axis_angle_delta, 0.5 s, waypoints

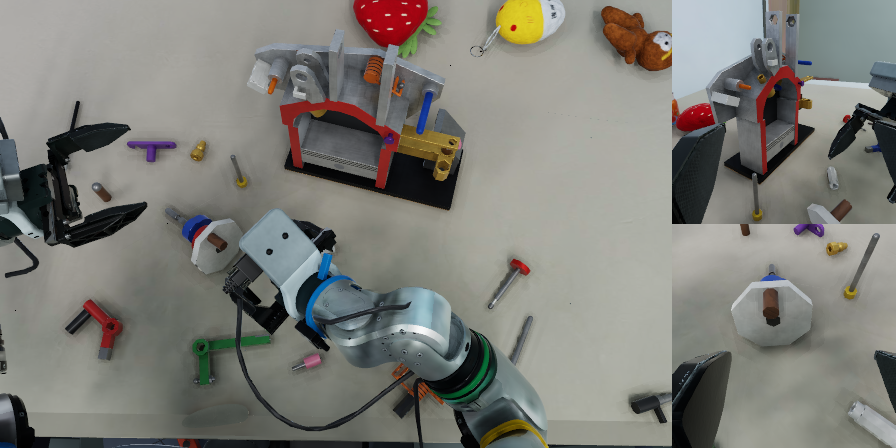R 271 39 80, 56 61 -56, 75 -67 2, 82. L 324 157 181, 33 -94 11, -95 -33 1, 82. Camera 80 -42 663, 36 0 -93, 0 -100 0

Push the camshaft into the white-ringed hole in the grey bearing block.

right position: 0.3 3.1 -2.1; rotation: -0.59 0.71 0.39 8.0
left rotation: 0.07 0.69 -0.72 0.1
